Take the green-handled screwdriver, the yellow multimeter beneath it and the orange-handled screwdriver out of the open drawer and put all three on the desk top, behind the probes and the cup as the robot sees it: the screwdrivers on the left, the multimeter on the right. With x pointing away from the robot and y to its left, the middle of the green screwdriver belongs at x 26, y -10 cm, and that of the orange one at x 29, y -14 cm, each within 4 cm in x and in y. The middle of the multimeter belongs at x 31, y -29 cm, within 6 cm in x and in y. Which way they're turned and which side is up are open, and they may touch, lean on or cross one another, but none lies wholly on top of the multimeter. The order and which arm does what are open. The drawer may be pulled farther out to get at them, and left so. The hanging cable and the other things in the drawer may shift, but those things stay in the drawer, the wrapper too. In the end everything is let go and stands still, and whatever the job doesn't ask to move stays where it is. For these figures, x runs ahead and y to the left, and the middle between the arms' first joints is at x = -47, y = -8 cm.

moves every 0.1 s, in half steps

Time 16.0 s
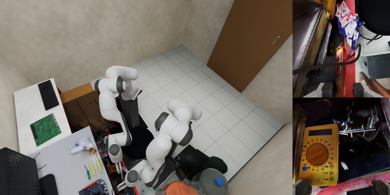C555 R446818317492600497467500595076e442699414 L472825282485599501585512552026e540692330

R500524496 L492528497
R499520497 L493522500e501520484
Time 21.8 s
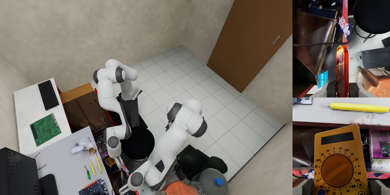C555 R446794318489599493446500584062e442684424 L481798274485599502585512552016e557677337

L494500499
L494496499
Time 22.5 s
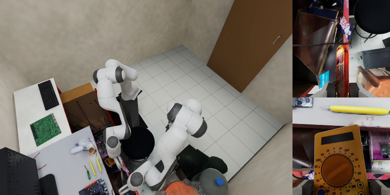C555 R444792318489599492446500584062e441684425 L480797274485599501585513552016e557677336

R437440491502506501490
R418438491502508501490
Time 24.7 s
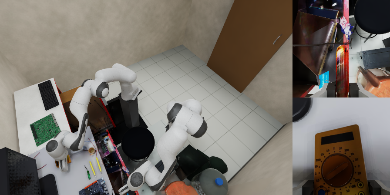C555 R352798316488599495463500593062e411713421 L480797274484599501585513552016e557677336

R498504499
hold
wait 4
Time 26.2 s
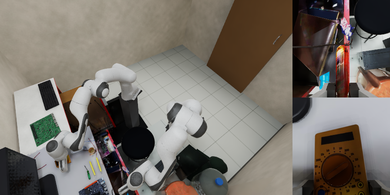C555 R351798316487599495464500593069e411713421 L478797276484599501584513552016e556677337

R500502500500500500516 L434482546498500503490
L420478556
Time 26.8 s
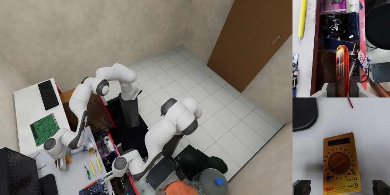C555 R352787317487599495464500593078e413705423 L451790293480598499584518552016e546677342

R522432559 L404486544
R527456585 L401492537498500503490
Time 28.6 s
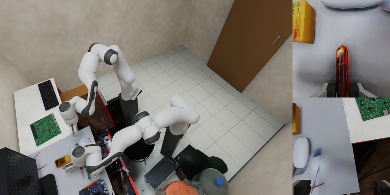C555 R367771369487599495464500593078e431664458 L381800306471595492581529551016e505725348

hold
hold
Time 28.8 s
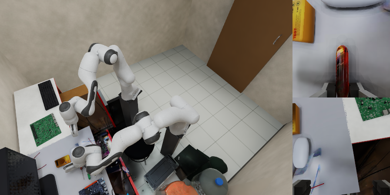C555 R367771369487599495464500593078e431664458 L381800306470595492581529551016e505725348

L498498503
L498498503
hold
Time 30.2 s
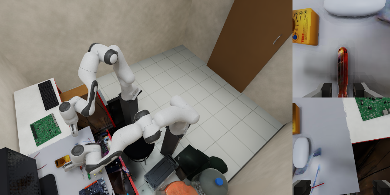C555 R367771369487599495464500593078e431664458 L382794307472596492581528552026e506718348

L554424504504494493500
L586450495504492493500
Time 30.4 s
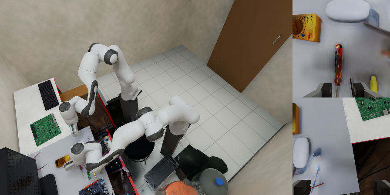C555 R367771369487599495464500593078e431664458 L389787306475597493580525555026e511708347

L605472488504492493500
L615482487504494493500
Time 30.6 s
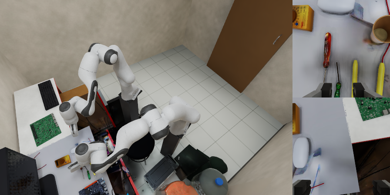C555 R367771369487599495464500593078e431664458 L400784305478597493579522557026e517698346

L613480486503494495500
L609474488503494495500
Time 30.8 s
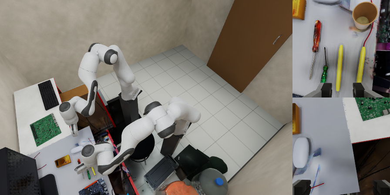C555 R367771369487599495464500593078e431664458 L412782302481598494578519560026e525690345

L609476488503494495500
L610478486504494493500
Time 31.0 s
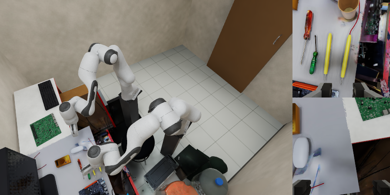C555 R367771369487599495464500593078e431664458 L423780301483598495577516562026e531682346

L608478485504494493500
L588482491503494495500
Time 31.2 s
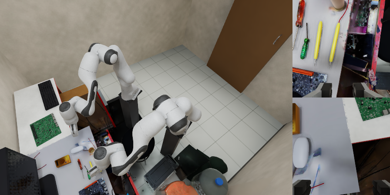C555 R367771369487599495464500593078e431664458 L435778299486599496575513564026e537677348

L567484495
L529492502
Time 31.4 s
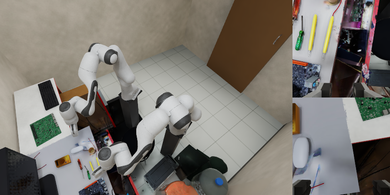C555 R367771369487599495464500593078e431664458 L441776298487599496575512565026e541674350

L508496503
L493500503
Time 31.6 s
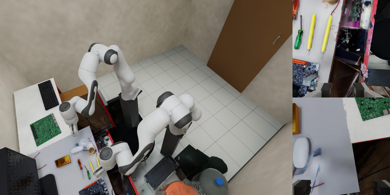C555 R367771369487599495464500593078e431664458 L441776298487599496575513565026e541673350

L494500501
L496498500
L494498501
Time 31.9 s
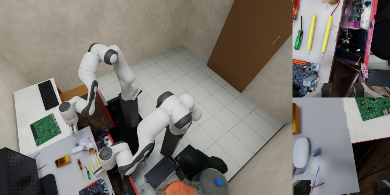C555 R367771369487599495464500593078e431664458 L441776298487599496575513565026e541673350

L496498500
hold
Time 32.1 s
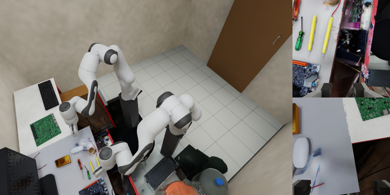C555 R367771369487599495464500593078e431664458 L441776298486599496575513565026e541673350

hold
hold
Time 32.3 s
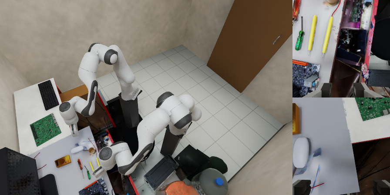C555 R367771369487599495464500593078e431664458 L441776298486599496575513565026e541674350

hold
hold
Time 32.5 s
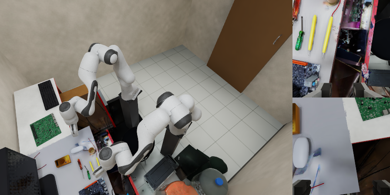C555 R367771369487599495464500593078e431664458 L441776298487599496575513565026e541674350

hold
hold
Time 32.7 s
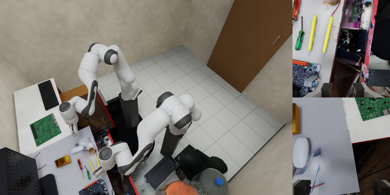C555 R367771369487599495464500593078e431664458 L441776298487599496575513565026e541674350

hold
hold
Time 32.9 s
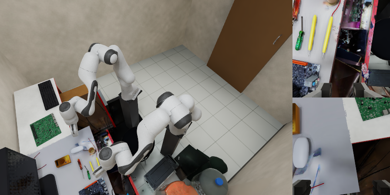C555 R367771369487599495464500593078e431664458 L441776298487599496575513565026e541674350

hold
hold
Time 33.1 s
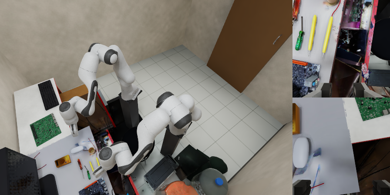C555 R367771369487599495464500593078e431664458 L441776298487599496575513565026e541674350

hold
hold
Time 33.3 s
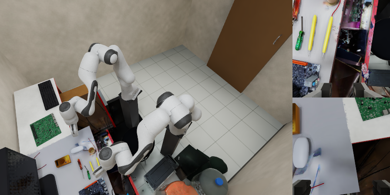C555 R367771369487599495464500593078e431664458 L441776298487599496575513565026e541674350

done
